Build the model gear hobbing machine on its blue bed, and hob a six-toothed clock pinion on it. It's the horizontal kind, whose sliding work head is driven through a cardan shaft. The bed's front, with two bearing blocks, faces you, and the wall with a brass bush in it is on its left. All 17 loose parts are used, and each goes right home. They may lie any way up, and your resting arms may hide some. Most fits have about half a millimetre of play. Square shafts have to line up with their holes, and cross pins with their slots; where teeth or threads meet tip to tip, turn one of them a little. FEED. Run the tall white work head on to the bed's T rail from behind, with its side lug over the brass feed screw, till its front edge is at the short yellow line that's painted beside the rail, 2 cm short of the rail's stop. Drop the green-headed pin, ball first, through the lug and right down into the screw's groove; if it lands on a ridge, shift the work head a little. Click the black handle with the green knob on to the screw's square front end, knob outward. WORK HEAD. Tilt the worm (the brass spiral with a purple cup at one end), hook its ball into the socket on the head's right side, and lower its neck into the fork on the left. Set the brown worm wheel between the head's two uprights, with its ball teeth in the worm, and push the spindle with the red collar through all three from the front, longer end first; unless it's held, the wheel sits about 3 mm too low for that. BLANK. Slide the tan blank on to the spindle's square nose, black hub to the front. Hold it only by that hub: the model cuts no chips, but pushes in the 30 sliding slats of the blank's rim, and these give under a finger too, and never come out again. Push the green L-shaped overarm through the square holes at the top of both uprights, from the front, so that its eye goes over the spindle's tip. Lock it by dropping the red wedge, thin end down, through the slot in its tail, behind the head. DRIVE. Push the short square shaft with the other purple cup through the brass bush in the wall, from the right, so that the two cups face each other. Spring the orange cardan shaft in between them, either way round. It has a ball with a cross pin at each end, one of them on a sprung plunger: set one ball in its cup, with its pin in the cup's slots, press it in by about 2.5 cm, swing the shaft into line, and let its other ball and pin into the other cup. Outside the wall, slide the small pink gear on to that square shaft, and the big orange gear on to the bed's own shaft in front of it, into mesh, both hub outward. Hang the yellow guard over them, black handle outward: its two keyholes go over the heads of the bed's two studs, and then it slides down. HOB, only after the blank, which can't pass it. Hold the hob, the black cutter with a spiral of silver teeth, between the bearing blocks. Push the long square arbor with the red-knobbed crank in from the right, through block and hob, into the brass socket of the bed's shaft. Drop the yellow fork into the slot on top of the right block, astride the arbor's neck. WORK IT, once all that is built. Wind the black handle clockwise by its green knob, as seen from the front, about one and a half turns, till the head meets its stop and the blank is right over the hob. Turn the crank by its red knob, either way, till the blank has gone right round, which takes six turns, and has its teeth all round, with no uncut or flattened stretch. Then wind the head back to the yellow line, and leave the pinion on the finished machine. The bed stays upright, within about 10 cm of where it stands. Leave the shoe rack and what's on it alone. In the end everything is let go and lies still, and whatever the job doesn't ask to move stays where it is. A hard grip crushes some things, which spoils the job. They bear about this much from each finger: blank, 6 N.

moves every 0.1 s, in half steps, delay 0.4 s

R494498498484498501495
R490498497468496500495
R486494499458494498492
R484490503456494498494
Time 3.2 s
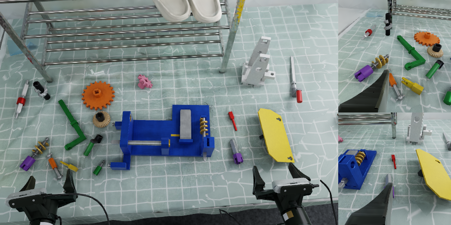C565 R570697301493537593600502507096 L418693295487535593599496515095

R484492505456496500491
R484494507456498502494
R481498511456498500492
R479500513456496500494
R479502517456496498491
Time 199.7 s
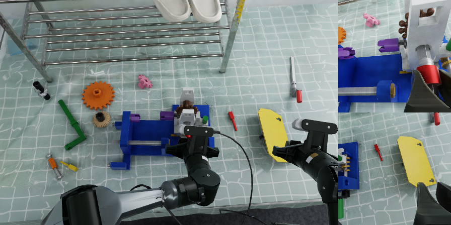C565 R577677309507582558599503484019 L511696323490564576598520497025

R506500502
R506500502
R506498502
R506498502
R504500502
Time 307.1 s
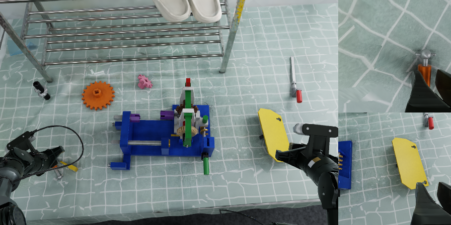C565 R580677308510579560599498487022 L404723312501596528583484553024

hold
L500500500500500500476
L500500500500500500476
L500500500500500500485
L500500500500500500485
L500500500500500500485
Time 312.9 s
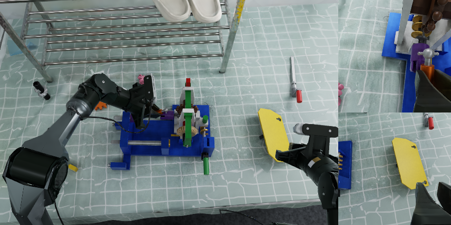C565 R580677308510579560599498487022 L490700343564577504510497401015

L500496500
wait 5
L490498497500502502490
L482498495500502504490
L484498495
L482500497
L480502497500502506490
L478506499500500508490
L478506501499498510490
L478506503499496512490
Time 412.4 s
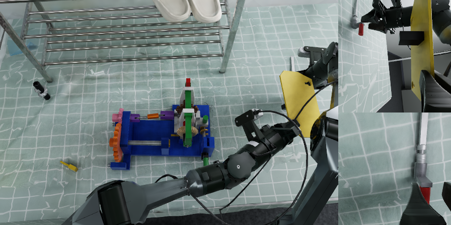C565 R609712371502599514599500487035 L577664321580520557532406488004

L407408509533520514497
L406432505529518520497
L408454501523514521497
L414470499517510521497
L416488498513508523497
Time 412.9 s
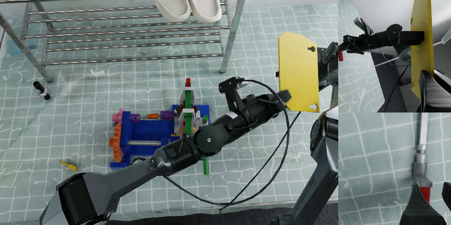C565 R609712371502599514599500487035 L563640327586509551529410466004

L414498497511506527497
L414504497511504527497
L412510497508500528497
L410516499506498528497
L412520497505496528497
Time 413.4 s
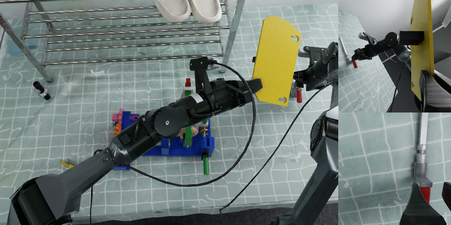C565 R609712371502599514599500487035 L544632328589515543537422450004

L412524497503494528497
L414528497501494528497
L414528499499492526497
L412530499499490526497
L412532499499488526497
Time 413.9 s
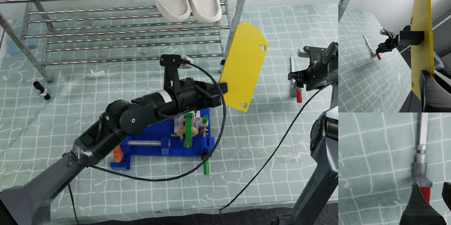C565 R609712371502599514599500487035 L527635328585531543552434446004

L412532497499486526497
L414532497497486524497
L414532497497484524497
L416532498495484522497
L416534496495484522497
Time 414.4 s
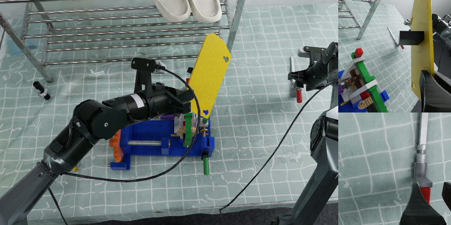C565 R609712371502599514599500487035 L509642327574548546567446448004

L414534493495482522497
L416534494495482522497
L416534492495480522497
L414534491495480522497
L414534489495480520497
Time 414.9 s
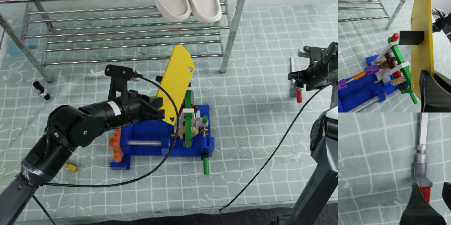C565 R609712371502599514599500487035 L491649326560562551580459456004

L414536489495478520497
L417536488495478520497
L417536488495478522497
L442522493497484514497
L442524491497484514497
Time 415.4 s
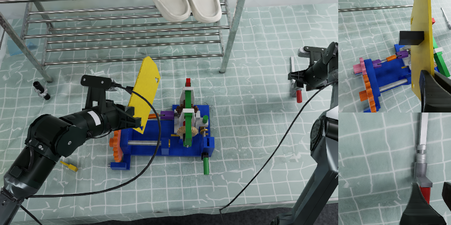C565 R609712371502599514599500487035 L474656324542573554590471468004

L437530489497480514497
L425538484495478518497
L421546486495476518497
L423550486497476518497
L431548488499478516497
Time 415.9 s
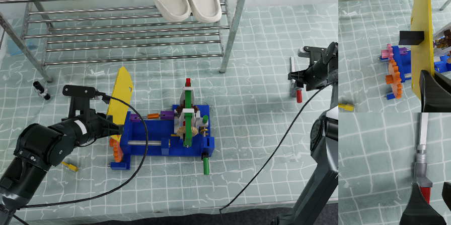C565 R609712371502599514599500487035 L460662321526579555596483479004

L450558491499484512497
L466568498499488510497
L478574501500492506497
L488578499500494502497
L498574498500498500497
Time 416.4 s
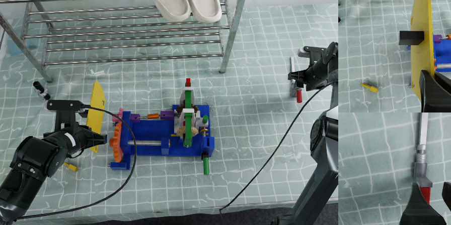C565 R609712371502599514599500487035 L445673317507585553600496493004

L504568498
L506558500500500500497
L506536504
L516526505
L522522503
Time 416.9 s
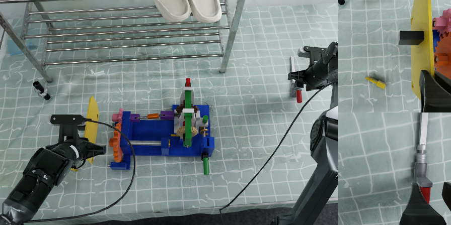C565 R609712371502599514599500487035 L440688315501587550600500497004

L524522501
L520522499500500498497
L518520499
L518518499
L518518501
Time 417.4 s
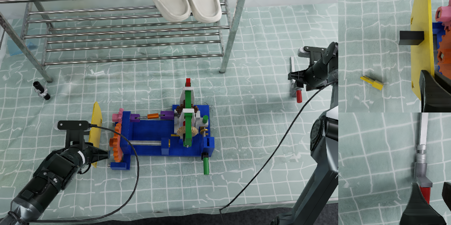C565 R609712371502599514599500487035 L442694314501587550600501497004

L518518501
L514516501
L510512501
L506508502
L506508502
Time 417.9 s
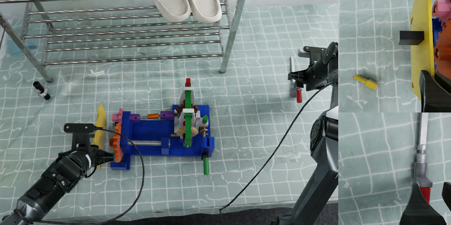C565 R609712371502599514599500487035 L445697313501587549600501497004

L504508502
L504508502
L504506502
L502504502
L502502500
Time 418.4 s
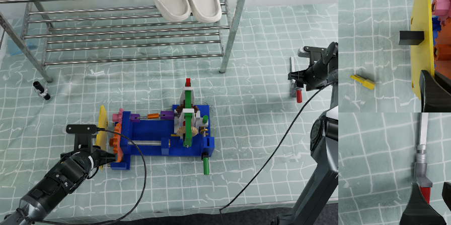C565 R609712371502599514599500487035 L446698313501587549600500497004

hold
hold
hold
hold
L504498500
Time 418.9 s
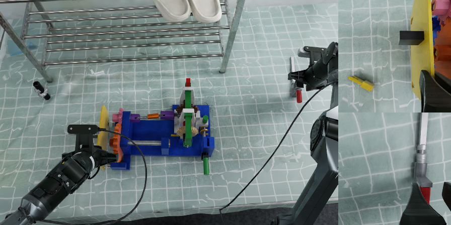C565 R609712371502599514599500487035 L447699313501587550600500497004

L510498501498500502497
L516498501
L518496501
L512492503
L512492505
L512494505
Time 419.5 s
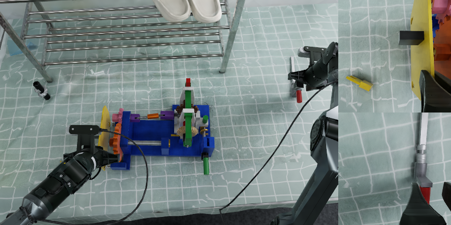C565 R609712371502599514599500487035 L448699313501587549600500496004

L512492503
L512494505500500498497
L514496505
L512496503
L512496503
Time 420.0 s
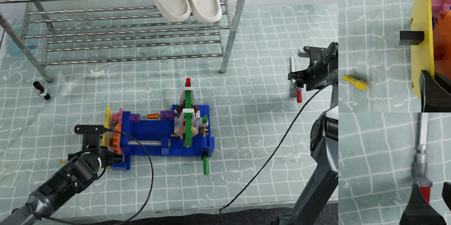C565 R609712371502599514599500487035 L450700313500587549600502497004

L512496503
L512494503
L512496503
L512496503
L512494503
L510494501
L510496501
L508496500
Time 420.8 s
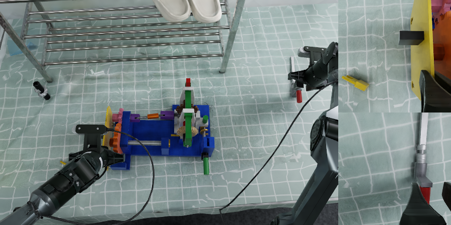C565 R609712371502599514599500487035 L450700313499587548600503497004

L508496502
L502494500502502494497
L498492500500500494497
L492494502
L490494499
L490496501
L490498501504502502497
L492498502
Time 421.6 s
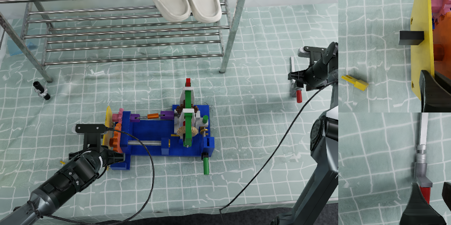C565 R609712371502599514599500487035 L450700314500588548600501498004

L492498502
L490498499
L488500499
L488500499
L488500499
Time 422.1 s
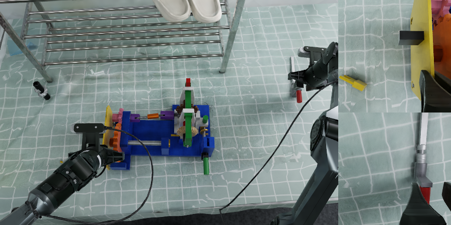C565 R609712371502599514599500487035 L451699314502588548600499499004

L488500499
L488500499
L488500499
L492500500
L494500500
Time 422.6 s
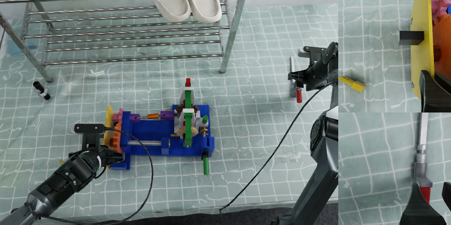C565 R609712371502599514599500487035 L451699314503587549600499497004

L494500500
L496500500
hold
hold
hold
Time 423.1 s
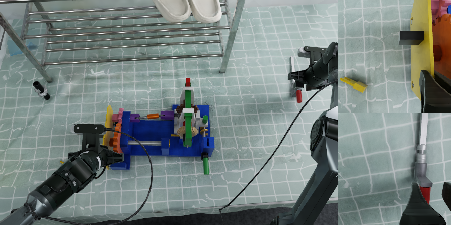C565 R609712371502599514599500487035 L450699314502587549600500496004

hold
hold
hold
hold
L506498500
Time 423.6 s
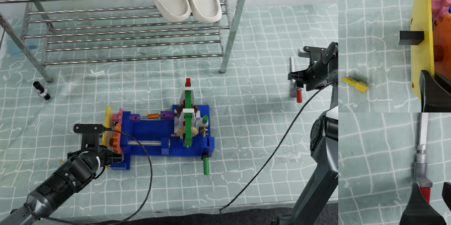C565 R609712371502599514599500487035 L450699314501587549600501496004

L512498501
L514498499
L514500499
L516504501
L516506503500502496497
L516504503
L514504501
L514504501
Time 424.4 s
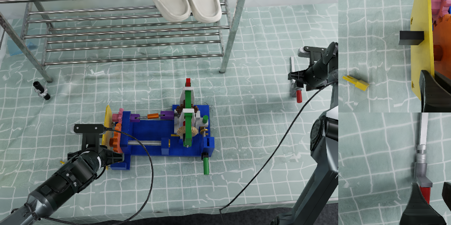C565 R609712371502599514599500487035 L450698313500587549600501497004

L514504501
L514504501
L514504501
L514504503
L512502501
L510500501
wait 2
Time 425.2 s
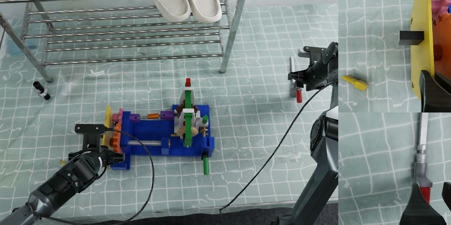C565 R609712371502599514599500487035 L451699313500587549600501497004

L504498500500502498497
L510494501500502496497
L512490503
L514488503502504494497
L510498503502502496497
L506508502500502498497
L506512502
L504516500
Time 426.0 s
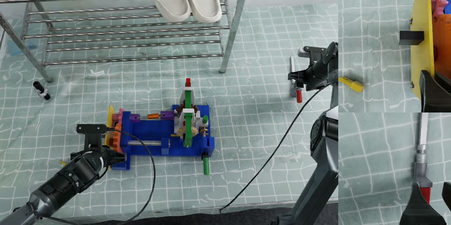C565 R609712371502599514599500487035 L452699314502587549600500497004

L504516500500500500497
L504516500
L498516498498498502497
L494514494496498502497
L492512494
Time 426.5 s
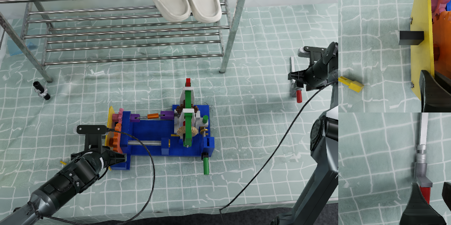C565 R609712371502599514599500487035 L452701313502587549600499497004

L490514491494496504497
L492506498498498502497
L492498502500498502497
L494494504502498500497
L494490506
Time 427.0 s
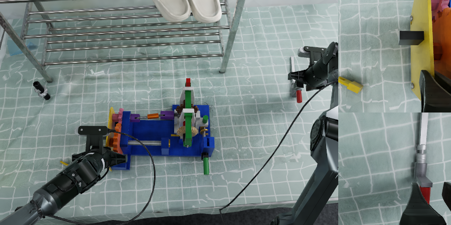C565 R609712371502599514599500487035 L452702313502587549600500497004

L496496504
L498500500502500500497
L498498502
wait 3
L500500500500500500514
L500502498500500500514
L500502498500500500510
L492502496
L488504495496498506500
L488504495496500506500
L488504495498500506500
L490504495
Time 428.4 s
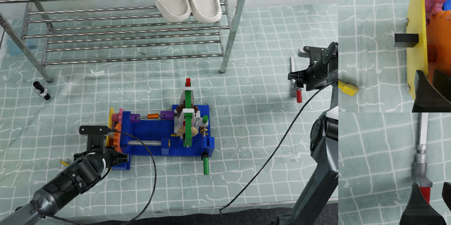C565 R609712371502599514599500487035 L454702314504586550600497496016

L490504495
L492504496
L494502498
L496502498
hold
hold
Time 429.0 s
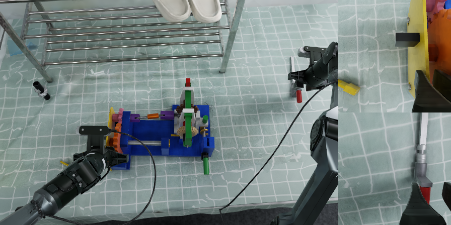C565 R609712371502599514599500487035 L453702314503587550600498496017

hold
L494468498504496498500
L488436497510492497500
L479438527520490493500
L475452557527488489500
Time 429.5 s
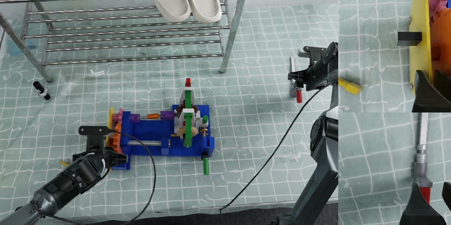C565 R609712371502599514599500487035 L453702314503587549600499496017

L478470569529488490500
L476470575531490488500
L474474579533490488500
L472482573529492488500
L468486570527496485505
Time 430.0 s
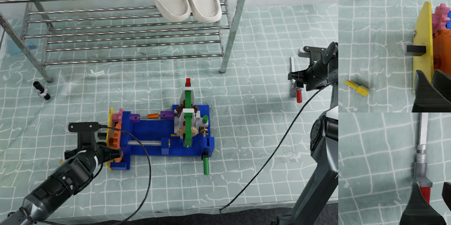C565 R609712371502599514599500487035 L448694317501582557600498502017

L462486572529500486505
L467486564527502485500
L469492558525508477500
L467498556522512471500
L479492557524516463500
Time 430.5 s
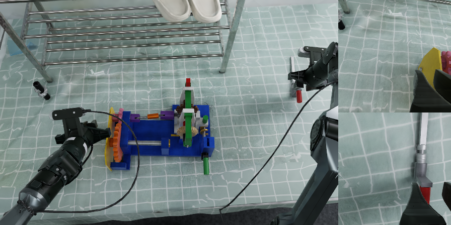C565 R609712371502599514599500487035 L441689332502568574599489508020

L493484556524520461500
L501468560530516464506
L498452566536510466506
L488434575544500472505
L478422579549494479500
